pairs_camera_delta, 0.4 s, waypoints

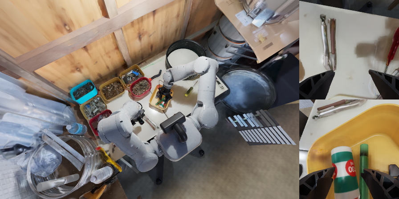R 116 13 1268, -18 76 62, -63 -58 52, 50. L -86 160 1128, 9 40 91, -74 64 -21, 56. Camera 1258, 0 -31 -95

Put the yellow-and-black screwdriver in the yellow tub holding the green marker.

R: position x=+1 y=-13 z=-20 rotation rx=+0.0 ry=-0.2 rz=+0.1 grip=-1 | L: position x=+0 y=+0 z=+0 grip=+1
